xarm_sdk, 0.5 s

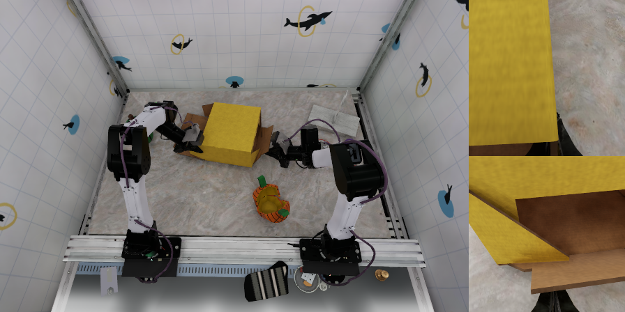R 363 -107 61, 29 86 -43, 94 -33 -3, 0. L 359 160 81, -17 -68 -71, -97 24 -1, 2. Camera -165 -14 946, 50 4 -87, 2 -100 -3
right.set_servo_cartesian([362.8, -107.2, 60.9, -176.2, -64.8, 67.1])
right.set_gripper_position(0)
left.set_servo_cartesian([359.4, 159.6, 81.0, -179.5, -44.8, -104.5])
left.set_gripper_position(23)

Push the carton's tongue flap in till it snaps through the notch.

right.set_servo_cartesian([367.4, -92.5, 73.3, -176.1, -65.0, 66.7])
left.set_servo_cartesian([359.4, 160.0, 80.6, -179.6, -44.6, -104.5])
left.set_gripper_position(0)
